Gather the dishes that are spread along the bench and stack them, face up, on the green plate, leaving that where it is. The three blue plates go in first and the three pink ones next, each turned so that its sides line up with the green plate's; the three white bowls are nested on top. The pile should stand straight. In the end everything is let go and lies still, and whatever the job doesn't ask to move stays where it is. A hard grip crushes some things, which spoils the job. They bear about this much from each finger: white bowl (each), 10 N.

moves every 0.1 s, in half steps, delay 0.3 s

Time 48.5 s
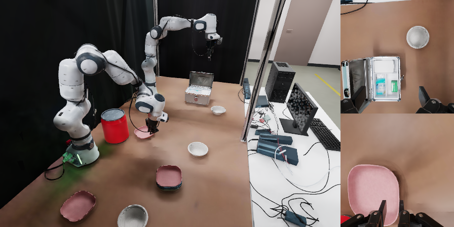C530 R458705522477593528558536427025e399555475 L587603653509600500463503407087e474551705

R499514504
R500508500
hold
hold
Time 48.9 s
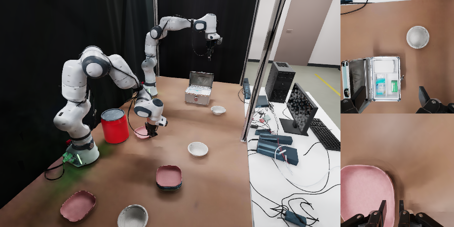C530 R457710523478593528558536426025e403557474 L587603653509600500463503407087e474551705

hold
R500500500500502500476
R500500500500502500476
R500500502500500500479
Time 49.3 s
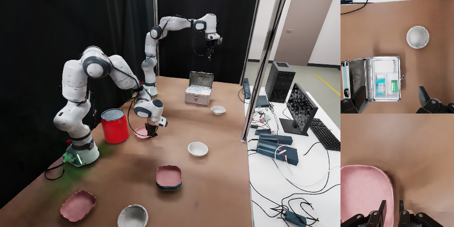C530 R457710523478593528558536426025e403557474 L587603653509600500463503407087e474551705

R500500502500500500489
R500500500
hold
R500488500
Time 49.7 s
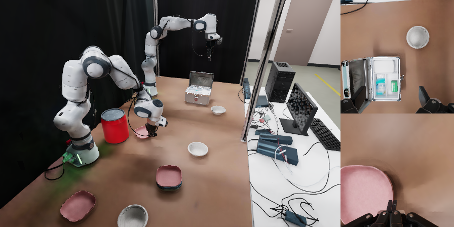C530 R457710523478593528557536426002e402557475 L587603653509600500463503407087e474551705

R500476500
R498444500
R496422501
R496430501
R496454499
R497486497
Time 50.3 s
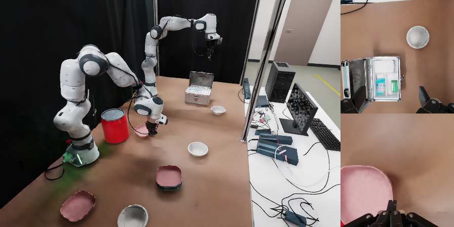C530 R457701523479593528557535426002e398554475 L587603653509600500463503407087e474551705

R498496498
hold
hold
hold
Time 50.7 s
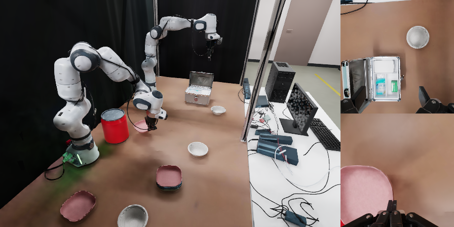C530 R457696523478593528557536426002e391551475 L587603653509600500463503407087e474551705

R503496488
R505496477
R517492444500506502498
R524490421500508502498
R533486393500512500498
R537486381500514500498
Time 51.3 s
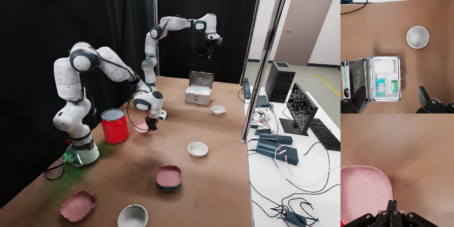C530 R459695518479593529555536425002e390551474 L587603653509600500463503407087e474551705

R537486375498518500498
R538486375500520502498
R538486377500520502498
R540486378500520502498
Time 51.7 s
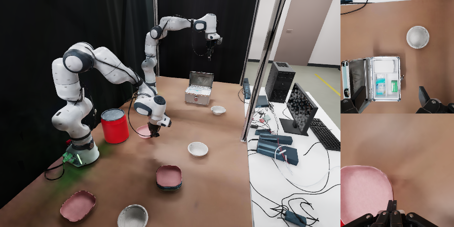C530 R466693494483593531546536419002e390550469 L587603653509600500463503407087e474551705

R540488378500522500498
R540488380500524500498
R538488377500522502498
R540488378500522502498
